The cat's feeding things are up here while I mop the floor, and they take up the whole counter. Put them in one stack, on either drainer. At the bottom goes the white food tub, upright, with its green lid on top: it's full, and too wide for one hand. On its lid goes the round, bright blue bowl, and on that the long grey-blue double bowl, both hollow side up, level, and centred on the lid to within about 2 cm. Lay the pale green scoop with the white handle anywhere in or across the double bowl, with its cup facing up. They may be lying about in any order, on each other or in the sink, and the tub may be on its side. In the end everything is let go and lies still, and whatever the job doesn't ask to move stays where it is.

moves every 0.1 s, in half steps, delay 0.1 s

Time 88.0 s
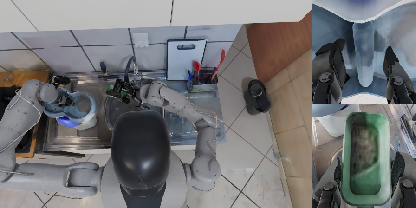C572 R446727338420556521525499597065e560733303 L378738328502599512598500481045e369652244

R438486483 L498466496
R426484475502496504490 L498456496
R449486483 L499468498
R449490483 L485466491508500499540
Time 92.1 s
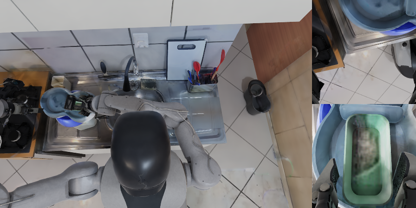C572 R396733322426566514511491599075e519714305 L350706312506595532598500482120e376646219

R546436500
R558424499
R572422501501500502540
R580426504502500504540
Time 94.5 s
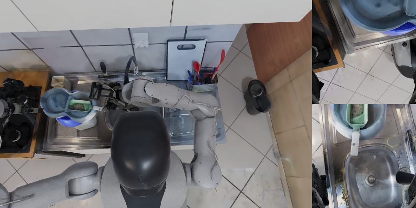C572 R436697322425565514511491599119e550699312 L350706312506595532598500482120e376646219

hold
hold
hold
hold
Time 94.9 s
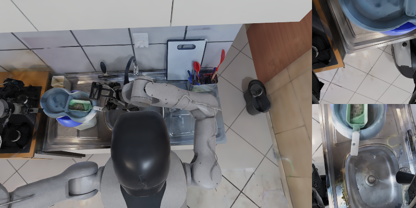C572 R436697322425565514511491599119e550699312 L350706312506595532598500482120e376646219

done
